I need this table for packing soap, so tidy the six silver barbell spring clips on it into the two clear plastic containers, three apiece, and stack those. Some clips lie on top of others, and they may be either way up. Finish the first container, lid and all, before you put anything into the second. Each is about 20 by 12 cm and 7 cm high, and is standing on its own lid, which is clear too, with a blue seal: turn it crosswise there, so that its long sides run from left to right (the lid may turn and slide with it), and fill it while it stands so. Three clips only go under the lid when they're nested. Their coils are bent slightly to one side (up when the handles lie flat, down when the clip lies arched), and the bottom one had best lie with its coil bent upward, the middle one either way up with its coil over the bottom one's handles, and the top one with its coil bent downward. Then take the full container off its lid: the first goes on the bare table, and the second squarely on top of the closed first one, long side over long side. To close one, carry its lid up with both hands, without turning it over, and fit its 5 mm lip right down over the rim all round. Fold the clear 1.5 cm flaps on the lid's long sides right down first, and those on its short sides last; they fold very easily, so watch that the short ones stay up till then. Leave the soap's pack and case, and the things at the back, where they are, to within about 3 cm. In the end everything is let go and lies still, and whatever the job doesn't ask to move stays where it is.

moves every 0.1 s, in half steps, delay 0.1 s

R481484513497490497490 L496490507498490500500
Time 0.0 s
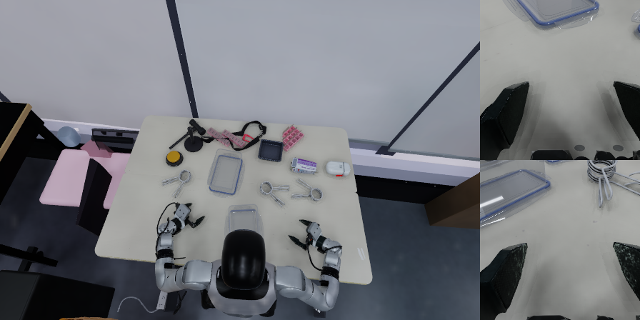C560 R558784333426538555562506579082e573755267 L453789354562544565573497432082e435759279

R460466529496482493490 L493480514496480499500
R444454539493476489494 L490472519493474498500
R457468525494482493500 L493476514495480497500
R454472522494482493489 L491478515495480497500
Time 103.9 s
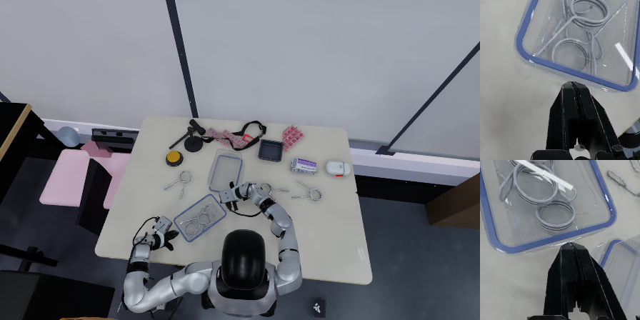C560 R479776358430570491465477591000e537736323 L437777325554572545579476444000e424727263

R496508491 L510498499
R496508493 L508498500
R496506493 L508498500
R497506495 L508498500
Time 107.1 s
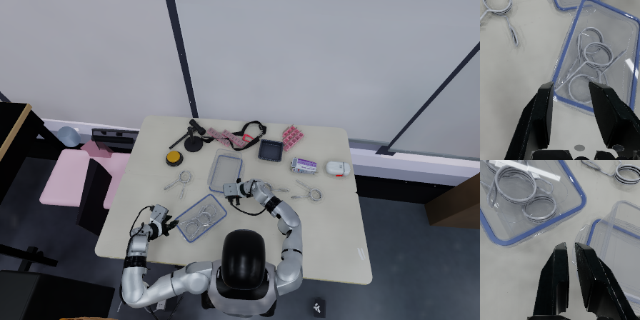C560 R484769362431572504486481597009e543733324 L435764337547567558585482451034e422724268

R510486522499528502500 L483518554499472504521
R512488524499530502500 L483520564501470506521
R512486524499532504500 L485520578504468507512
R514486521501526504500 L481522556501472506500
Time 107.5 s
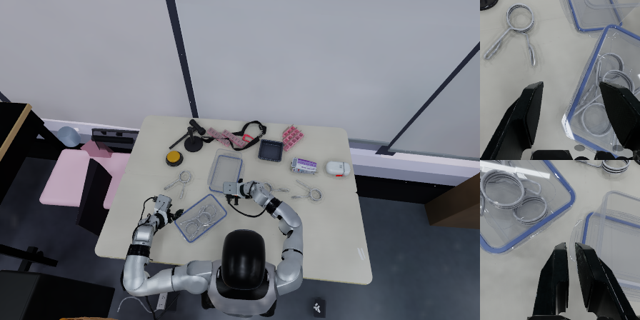C560 R484769364432572512499483599009e545734324 L436764350538565566591486462054e421724276

R512486522501528504507 L478528553500470506520
R512486524501530504507 L480530561502470508520
R512486524499534502505 L481532573502466510512
R511486520499526502500 L476546545496472507500
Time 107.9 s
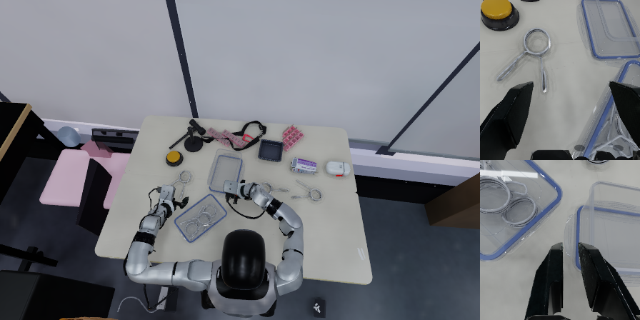C560 R486769366434572521514484598015e545734324 L437764363527560575596489474074e422724285

R511486520499526504505 L475558539490472511506
R514488521501528504500 L472548553496470516506
R512488522501532504500 L477538572500468516500
R511488518500526502500 L472534551498474515500
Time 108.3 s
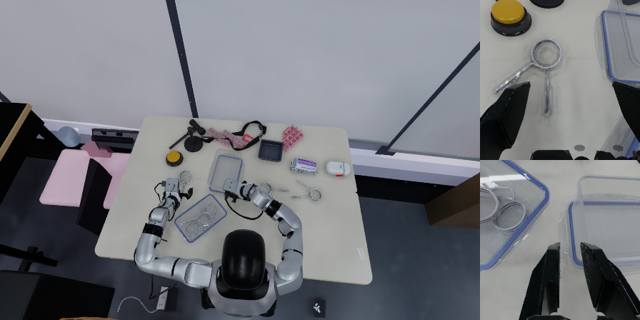C560 R486769367437572529527485595019e545736323 L438770374516559579599489488080e425733295

R513486519499526504500 L471534549500474516500
R514488521499528504500 L474532558502472516500
R514488521499532504500 L482532575506468515500
R513488519500526502500 L473524556504474516500
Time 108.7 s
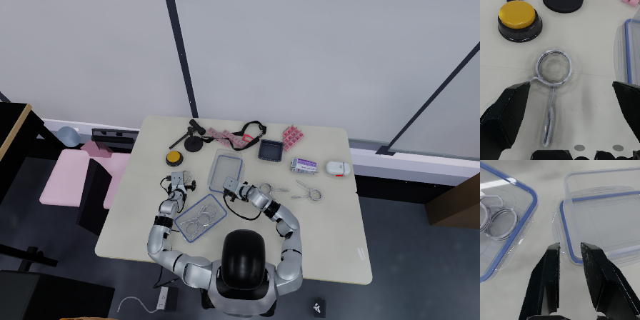C560 R487769369441572537540487591020e543737323 L438775385503559581600493502080e430740304

R516488521500532502508 L473516525499484513500
R517488525501540504508 L475504506499492511500
R519488524500548506508 L486496503500496508500
R524486529499552504505 L491494504501498506500
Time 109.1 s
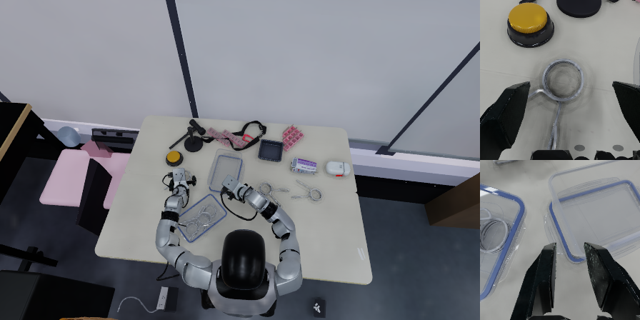C560 R487768371447571546556488582027e539740322 L435778390494558581599497510080e435742309

R526488528499552504507 L493494504501498506500
R528490530499552504505 L493494504501498506500
R530494529499552504506 L494496501
R530494529500552502500 L496496501
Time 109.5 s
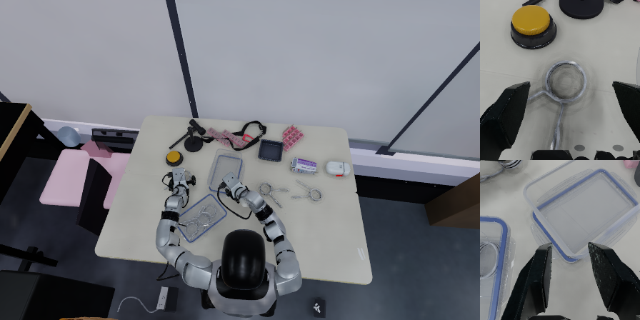C560 R488767374459570558577492563035e532744320 L435778390492558581599498511080e435742309

R532494529500552502500
R532496529500552500500
R532496527502550501500
R530494528502550501500
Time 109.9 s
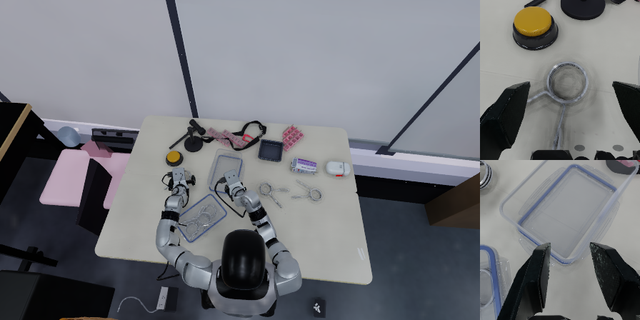C560 R490767377474570566592496540037e524745317 L434778390491558581599499511080e435742309

R528490528504550501500
R525492527504550499500
R522492521506534499500
R521490519506534499500
